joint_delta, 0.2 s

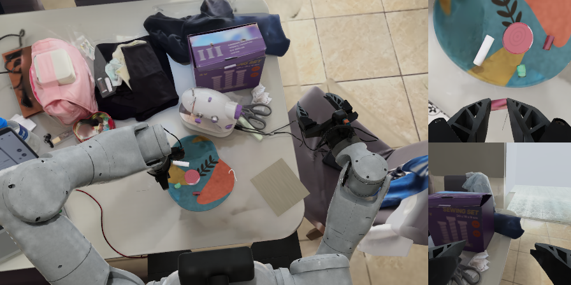R joints -93 -80 123 -127 1 49 48, 463 -305 216, 93 27 -26, 27 -96 -3, 79. L joints 136 67 -118 -113 -94 39 -18, 351 132 81, 1 -1 -100, -97 -25 0, 17. Camera 38 -6 1214, 32 -2 -95, -10 -99 -2

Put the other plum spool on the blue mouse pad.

L503511478471458513545493
